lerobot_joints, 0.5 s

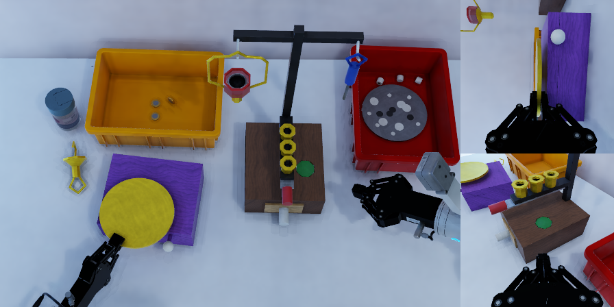R joints 31 47 -43 -83 40 7 40, 512 -106 90, 42 82 -38, 89 -46 0, 0. L joints -54 75 114 -95 22 4 58, 420 285 74, 89 -46 -1, -1 1 -100, 5. Camera 97 94 1056, 44 1 -90, 3 -100 0
{"right_j1.pos": 31.2, "right_j2.pos": 47.3, "right_j3.pos": -42.7, "right_j4.pos": -83.4, "right_j5.pos": 40.4, "right_j6.pos": 7.2, "right_j7.pos": 39.9, "right_grip.pos": 0, "left_j1.pos": -53.5, "left_j2.pos": 75.0, "left_j3.pos": 114.1, "left_j4.pos": -95.2, "left_j5.pos": 21.7, "left_j6.pos": 4.0, "left_j7.pos": 57.8, "left_grip.pos": 7}

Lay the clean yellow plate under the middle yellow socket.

{"right_j1.pos": 31.2, "right_j2.pos": 47.3, "right_j3.pos": -42.7, "right_j4.pos": -83.4, "right_j5.pos": 40.4, "right_j6.pos": 7.2, "right_j7.pos": 39.9, "right_grip.pos": 0, "left_j1.pos": -52.5, "left_j2.pos": 70.5, "left_j3.pos": 113.7, "left_j4.pos": -103.1, "left_j5.pos": 19.6, "left_j6.pos": 16.4, "left_j7.pos": 55.4, "left_grip.pos": 0}
